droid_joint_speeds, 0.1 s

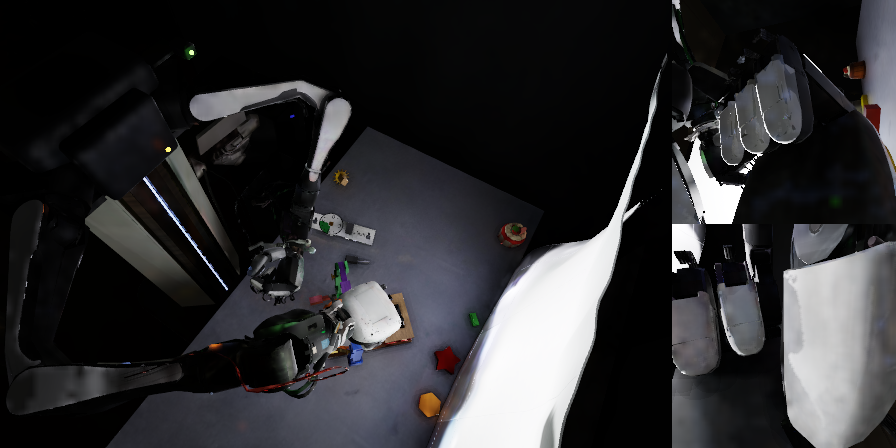R joints 13 -78 82 35 -41 -100, 475 14 266, -22 17 -96, -60 -80 -1, 31, tips 9 98 78, 9 42 83, 20 74 15, 38 74 5, 55 71 -2. L joints 60 -77 55 8 -64 -48, 247 -23 211, -10 -56 82, 66 -66 -36, 0, tips 24 -83 70, 22 -56 71, 18 -72 14, 37 -71 3, 52 -70 -7. Camera 555 -161 951, -28 41 -87, 83 56 0

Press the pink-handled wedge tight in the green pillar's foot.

[0.00, 0.00, 0.00, 0.00, 0.00, 0.00, 0.62, 0.000, 0.000, 0.000, 0.000, 0.000, 0.000, 0.000, 0.000, 0.000, 0.000, 0.000, 0.000, 0.000, 0.000, 0.000, -0.03, -0.06, 0.00, -0.10, 0.00, -0.01, 1.00, 0.000, 0.000, 0.000, 0.000, 0.000, 0.000, 0.000, 0.000, 0.000, 0.000, 0.000, 0.000, 0.000, 0.000, 0.000]
